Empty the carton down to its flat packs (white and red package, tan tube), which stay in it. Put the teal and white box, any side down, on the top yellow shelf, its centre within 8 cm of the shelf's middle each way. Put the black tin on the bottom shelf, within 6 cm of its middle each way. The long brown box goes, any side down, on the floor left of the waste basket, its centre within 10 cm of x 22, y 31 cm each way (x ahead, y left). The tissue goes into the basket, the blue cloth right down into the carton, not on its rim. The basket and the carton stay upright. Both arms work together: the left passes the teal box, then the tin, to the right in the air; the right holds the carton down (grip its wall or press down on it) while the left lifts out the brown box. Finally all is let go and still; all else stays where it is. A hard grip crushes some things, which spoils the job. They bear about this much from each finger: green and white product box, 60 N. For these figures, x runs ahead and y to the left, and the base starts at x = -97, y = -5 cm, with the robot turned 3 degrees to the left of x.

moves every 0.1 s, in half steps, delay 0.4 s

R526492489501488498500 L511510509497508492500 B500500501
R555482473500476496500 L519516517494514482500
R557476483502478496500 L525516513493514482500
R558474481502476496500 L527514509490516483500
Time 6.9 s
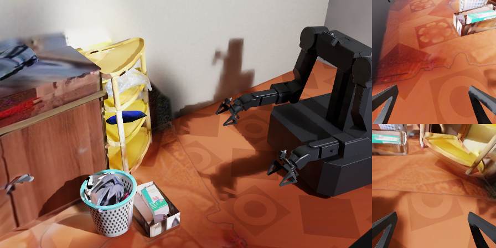C534 R547820725419554477464486592099e653796774 L601819597425552460462516591099e713796637

R562468472499472497500 L527514514488518482500
R557474479500476500500 L525512513490516483500
R560476477501476498500 L524514515492516483500
R566476474502474496500 L524514515490518483500
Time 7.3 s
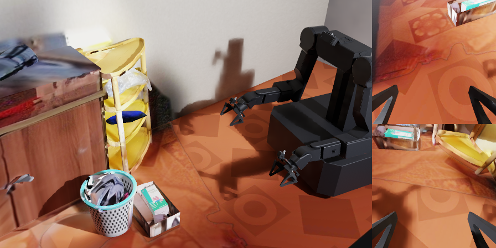C534 R556818721426558467452488587099e657796779 L604823600428560465472521594099e716796634

R558474477501476498500 L526514511492514483500
R560476476502476496500 L527516514492514483500
R565474475502474496500 L525516517491518481500
R560476476501476498500 L524514515490516483500
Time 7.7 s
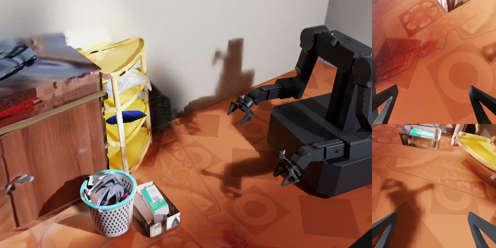C534 R568814716435560454437490577099e660794785 L609827604432567470487528595099e719794630

R560478477502476496500 L524514510490516483500
R567476474501472494500 L527518518491518481500
R560478477501476498500 L525514513492516483500
R561478478501476498500 L525514513492516483500
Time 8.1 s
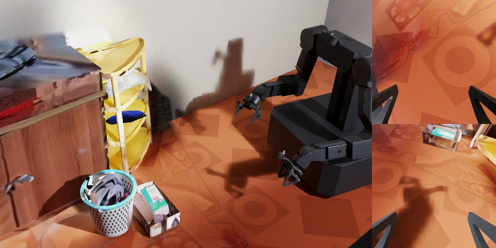C534 R579810711445563444424492565099e662793790 L614832608438574474501534594099e722792626

R570478473501472494500 L527516514491516481500
R561478478502474496500 L523514512492516483500
R560478477501476498500 L522514514492516483500
R564478477500474496500 L525516513491516481500
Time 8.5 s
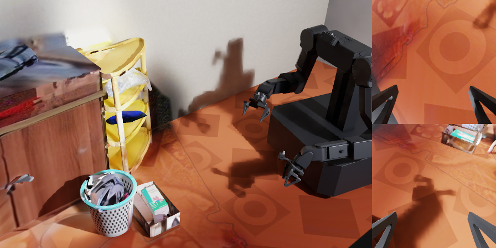C534 R589807707456564437415494553099e662791794 L618835611445580477514537592099e723790623

R562478476500474496500 L521514513492516483500
R533488488500486500500 L507504503494510493500
R519488491499492502500 L512506503493510491500
R518490494500492500500 L521514507492514483500
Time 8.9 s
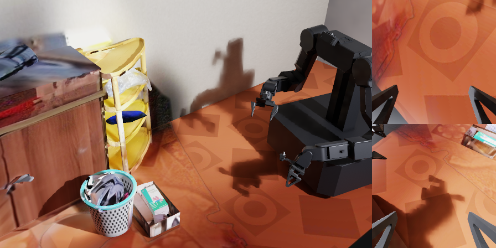C534 R601803703471566431407497537099e661790796 L624840614454586479529538588099e724789620

R519490491500492500500 L520514509492516483500
R510494496 L507504499494508493500
R506494496 L503500493493506495500
R503494497 L507502494492508492500
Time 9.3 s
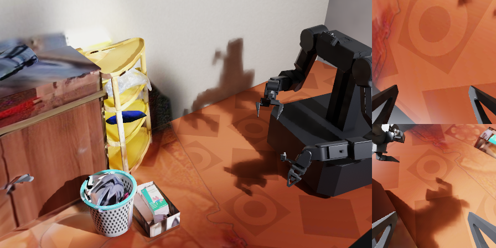C534 R609801700481567428403500526099e660789797 L628844618462590480543536583099e724788619

R503494497 L506504496492508492500
R501496498 L504504495494506493500
L504504495495506491500
L507506494495508491500
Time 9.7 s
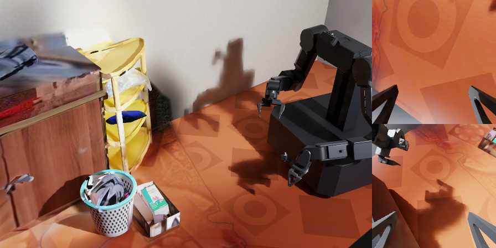C534 R611801699483567428403501524099e659789798 L632846621467592480551535579099e724787618

L502504494496506494500
L502502490
L496498490
L496496490
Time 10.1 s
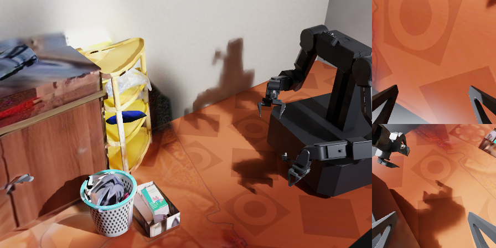C534 R612800699483567428403500523099e659789798 L634847622471594480557533575099e723787617

L496496490
L496498490
L497498492
L500500496
hold
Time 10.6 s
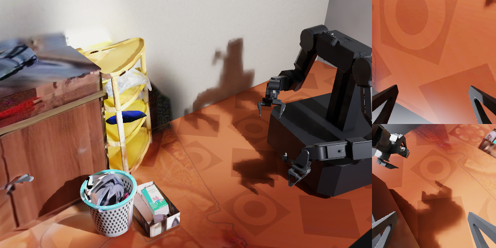C534 R611800699483567428403500523099e659789798 L634848622473594480559533574099e722787617

B505501499
B510501498
B515502497
B518502496
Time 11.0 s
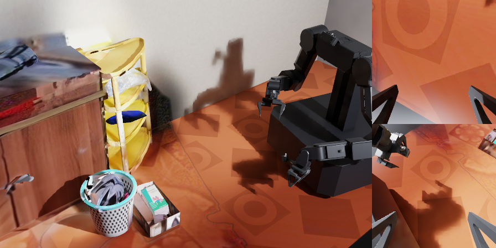C534 R611800699483567428403500523099e659789798 L634848621473594479559533574099e722787616

B519503496
B520503496
B520504496
B520504496
B520504496
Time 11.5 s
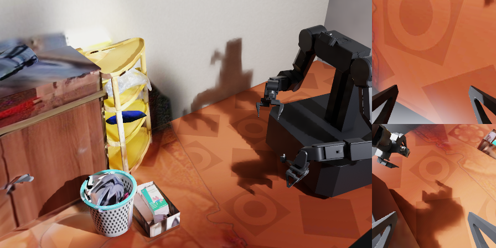C534 R609800698483567428403500523099e656789796 L631848620473594479559533573099e719787615

B520504496
B519504495
B519504495
B519503496
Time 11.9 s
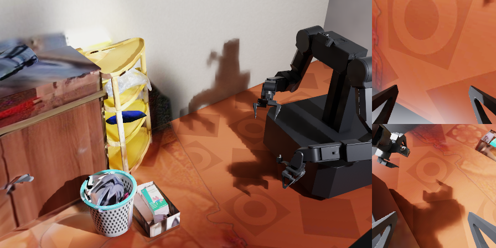C534 R604800696482567428403500524099e653789794 L626848618473594479560534573099e714787612

B519503496
B520503496
B520504496
B520504495
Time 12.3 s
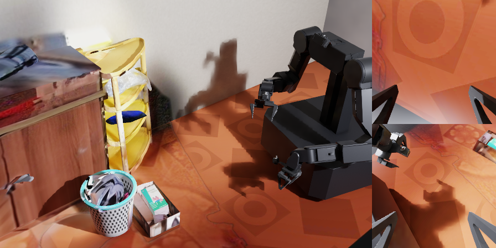C534 R600800695482567428403500525099e650789793 L621848617473594479560534572099e709787610

B520504495
B520504496
B520504496
B520504496
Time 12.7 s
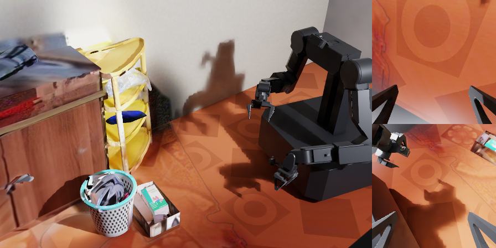C534 R595800693481567428403500526099e646789791 L616848615473594479561534572099e703787607

B519503496
B519503496
B519503496
B519504495
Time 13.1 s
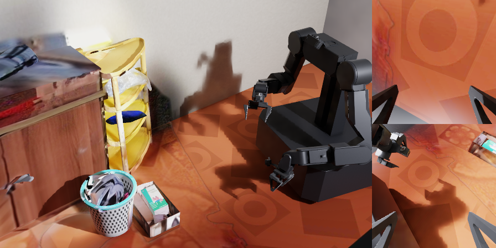C534 R591800692480567428404500526099e642789789 L610848613472594480562534571099e698787605

B520504495
B520504495
B520504496
B520504496
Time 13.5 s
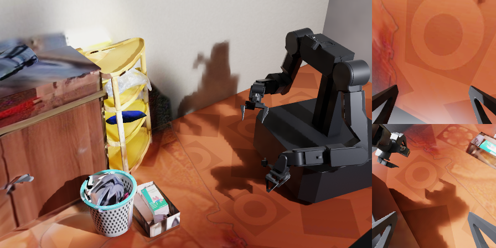C534 R587800690480567429404500527099e639789787 L606848612472594480562534571099e694787603

B520504496
B519504496
B519503496
B519503496
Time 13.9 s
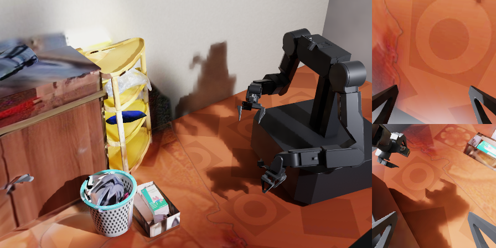C534 R582800689479567429404500528099e635789785 L601848610472594480563534570099e688787601

B519503496
B520504495
B520504495
B520504495
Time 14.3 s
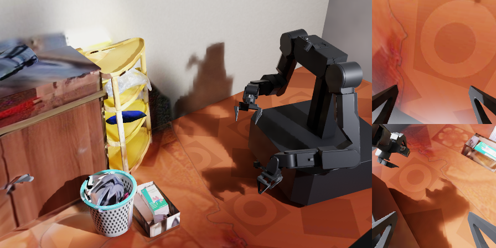C534 R577800687478567429404500529099e631789783 L595848608472594480563534570099e682787598

B520504496
B520504496
B519504496
B519504496
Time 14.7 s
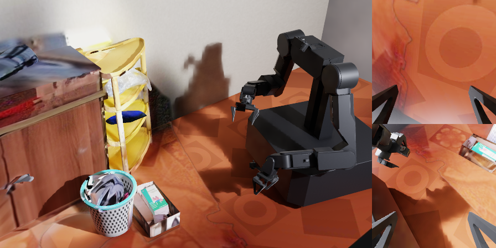C534 R573800686478567429405500530099e628789782 L590848607472594481564534569099e678787596

B519503496
B520503495
B520503495
B520504496
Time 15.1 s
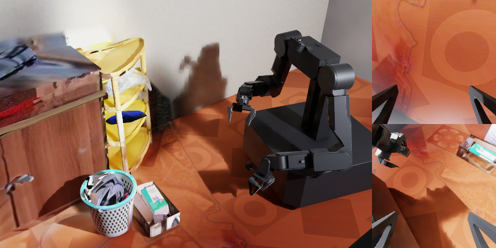C534 R568800685477567429405500531099e623789780 L584848606471594481565534569099e672787594

B520504496
B519504496
B519504496
B519504496
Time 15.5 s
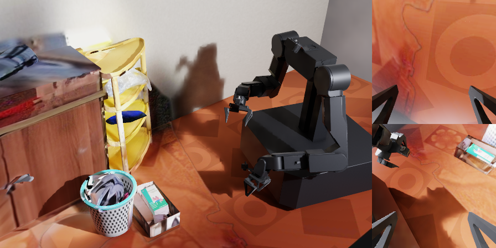C534 R564800684477567429405500531099e620789778 L580848605471594481565534568099e667787592

B519504495
B520504495
B520503496
B520503496
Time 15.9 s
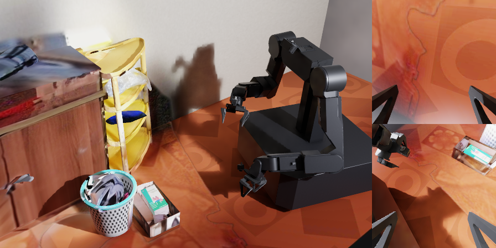C534 R560800683476567430405500532099e616789777 L575848603471594481566534568099e662787590

B520503496
B520503496
B519504495
B519504495
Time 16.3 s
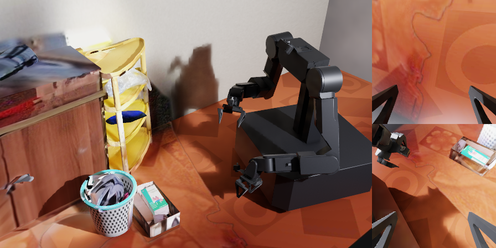C534 R555800681475567430406500533099e612789775 L569848602471594482566534567099e656787588

B519504496
B520504496
B520503496
B520503496
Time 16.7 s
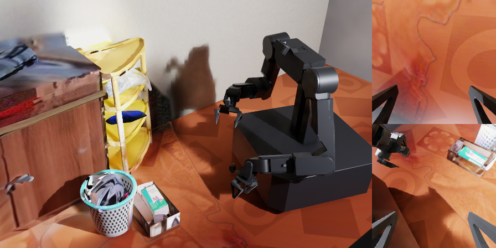C534 R550800680475567430406500534099e608789773 L563848601471594482567534566099e650787586

B520503495
B519503495
B519504496
B519504496
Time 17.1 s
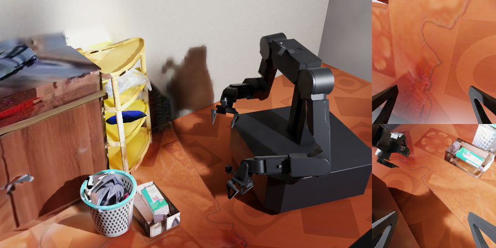C534 R545800679474567430406500535099e605789772 L558848599471594482567534566099e645787584

B520504496
B520503496
B520503496
B520503495
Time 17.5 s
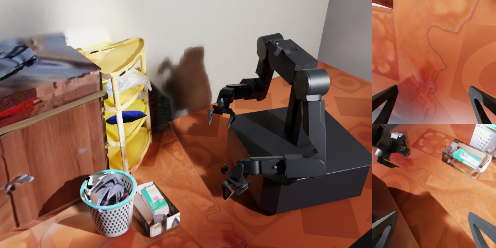C534 R541800678474567431406500535099e601789770 L553848598471594482568534565099e640787582

B519503495
B519503495
B519503496
B520503496
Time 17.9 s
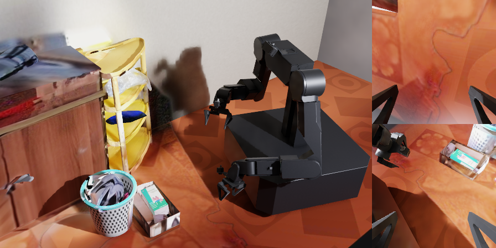C534 R537800677473567431407500536099e597789769 L548848597470594483568534565099e635787580

B520503496
B520503496
B520503496
B520503496
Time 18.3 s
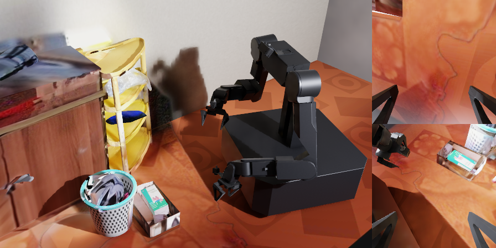C534 R532800676472567431407500537099e593789767 L542848596470594483569534564099e629787578

B520503495
B520502495
B519502496
B519502496
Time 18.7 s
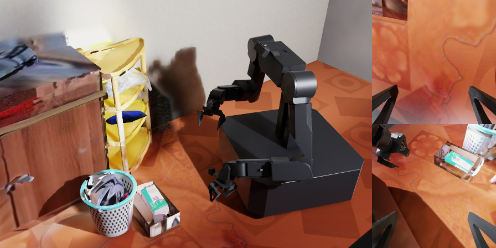C534 R527800675472567431407500538099e589789765 L537848595470594483570534563099e623787576

B519502496
B520502496
B520502495
B520502496
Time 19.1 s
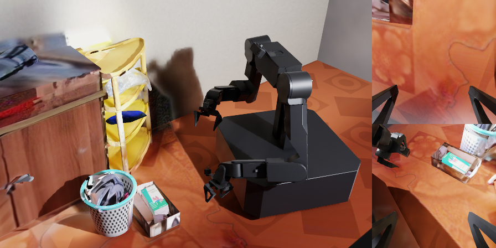C534 R522800674471567432408500539099e586789764 L532848594470594483570534563099e618787574

B520502496
B520501496
B520501495
B520501495
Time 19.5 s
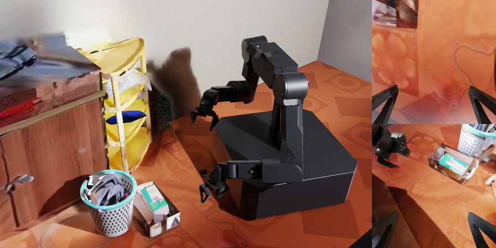C534 R518800673471567432408500539099e582789762 L527848593470594484571534562099e613787573

B520501496
B520502496
B520502496
B520502496
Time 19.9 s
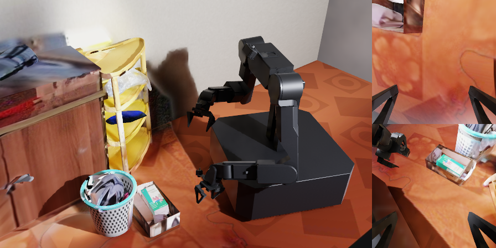C534 R514800672470567432408500540099e578789761 L522848592470594484571534562099e608787571

B519502495
B519501495
B519501496
B520501496
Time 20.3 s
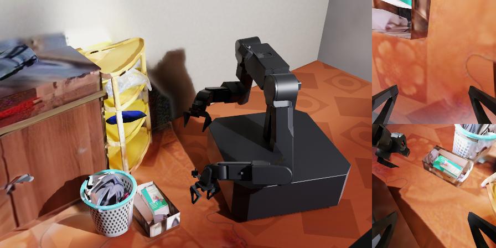C534 R509800672470567432409500541099e574789760 L516848591470594484572534561099e601787570

B520501496
B520502496
B520502495
B520502495
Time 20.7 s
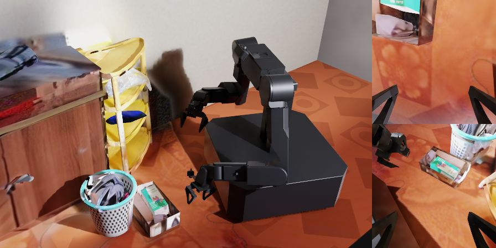C534 R504800671469567433409500542099e570789758 L511848590469594484572534560099e596787568

B520502495
B520501496
B520501496
B520501496
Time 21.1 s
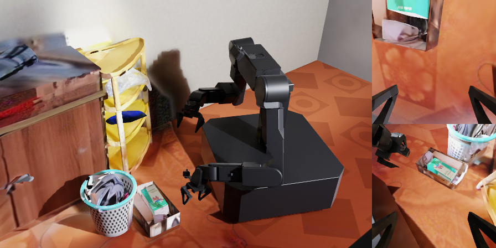C534 R500800670468567433409500542099e567789757 L506848590469594485573534560099e591787567

B520502496
B520502496
B520502495
B520502495
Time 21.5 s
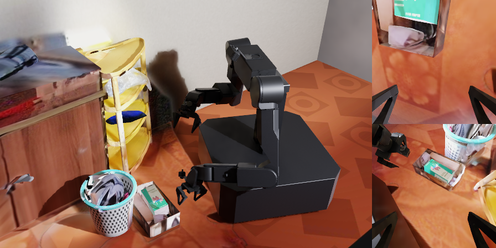C534 R495800670468567433410500543099e562789756 L500848589469594485573534559099e585787565

B520501496
B520501496
B520501496
B520502496
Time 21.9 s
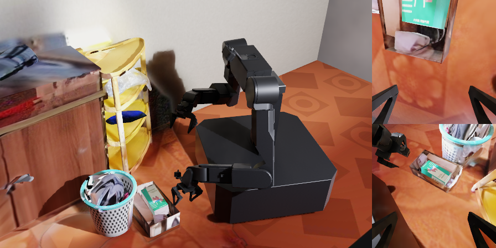C534 R490800669467567433410500544099e558789755 L494848588469594485574534559099e579787564

B520502495
B515501497
B510500498
B505500499
